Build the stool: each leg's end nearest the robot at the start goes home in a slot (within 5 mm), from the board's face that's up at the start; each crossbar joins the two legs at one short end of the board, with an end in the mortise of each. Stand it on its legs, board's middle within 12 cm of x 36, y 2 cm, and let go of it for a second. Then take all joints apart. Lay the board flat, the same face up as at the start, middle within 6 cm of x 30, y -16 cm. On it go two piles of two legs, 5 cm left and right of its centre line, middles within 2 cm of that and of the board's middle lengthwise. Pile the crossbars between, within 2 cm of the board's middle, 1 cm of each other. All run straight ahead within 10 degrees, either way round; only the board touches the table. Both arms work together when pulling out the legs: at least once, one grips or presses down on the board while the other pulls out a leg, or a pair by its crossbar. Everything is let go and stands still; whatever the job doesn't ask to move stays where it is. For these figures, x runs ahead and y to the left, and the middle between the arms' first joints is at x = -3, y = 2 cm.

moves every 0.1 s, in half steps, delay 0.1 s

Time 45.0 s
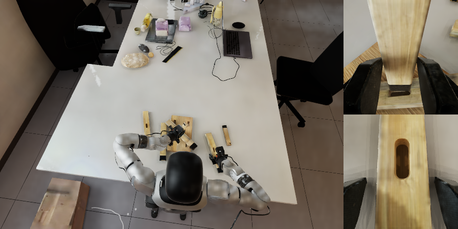C559 R566766347484571568598501521055e591710279 L521737372561543566565520427025e452697331

hold
L498504500
L496510498
L496512500
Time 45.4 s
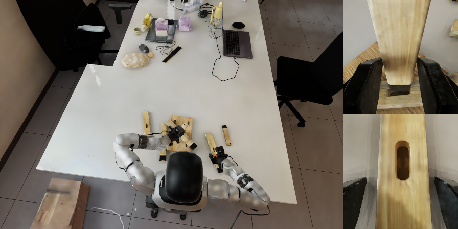C559 R566765347484571569598501522055e591710279 L521738371561543566565520427025e452697331

L496510502
L498510502
L500510502
L502512502
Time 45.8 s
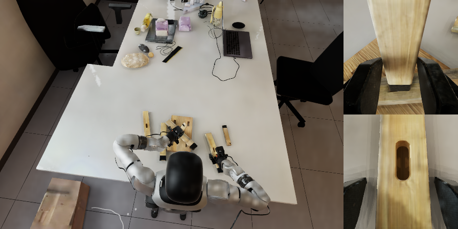C559 R566765347484571569598501522055e591710279 L520740372561543567566520427025e452698331

L502512500
L502512500
L502512500
L502514500
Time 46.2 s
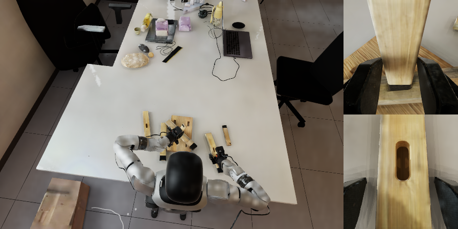C559 R566765347484571569598501522055e591710279 L520742372561543567566520427025e452699331

L502516500
L502514500
L502514502
L502516502
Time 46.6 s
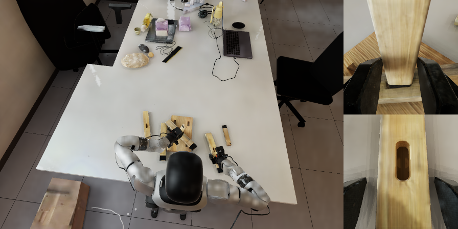C559 R566765347484571569598501522055e591710279 L520744372561543567566520427025e452701331

L502514500
L502512498
L500510496
L500510498
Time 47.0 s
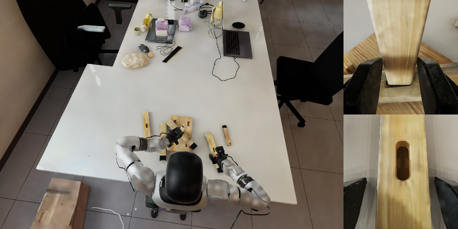C559 R566765347484571569598501522055e591710279 L520744373561541567566520428025e453702331

L500510496
L500510496
L500500500500500500490
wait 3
R500500500500500500460 L494512497496500504490
R500500500500500500460 L487524493493498507490
R500500500500500500460 L483534490491498511490
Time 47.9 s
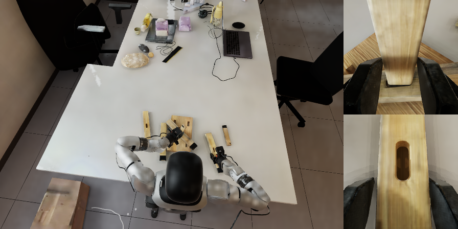C559 R566765347484571569598500522038e591710279 L520744373561541567566520428025e453702331

R500500500500500500467 L477544488489496513490
R500500500500500500467 L472552485486496516490
R500500500500500500467 L468560483484496518490
L466570477480496520490
